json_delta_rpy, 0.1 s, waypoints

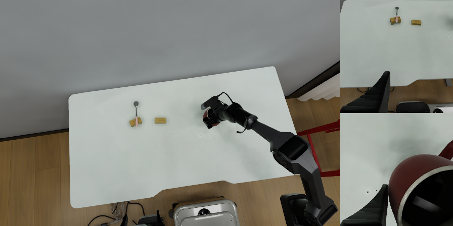R 448 -59 86, 19 11 -97, 45 -89 -1, 91. L 86 309 329, 73 -5 -68, -3 -100 4, 100. Camera 194 213 1159, 27 -6 -96, -15 -99 2

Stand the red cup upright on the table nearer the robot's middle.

{"right": {"position": {"x": -22.1, "y": 39.2, "z": 0.1}, "rotation": {"roll": -0.6, "pitch": -0.5, "yaw": 5.0}, "grip": 0.70}}
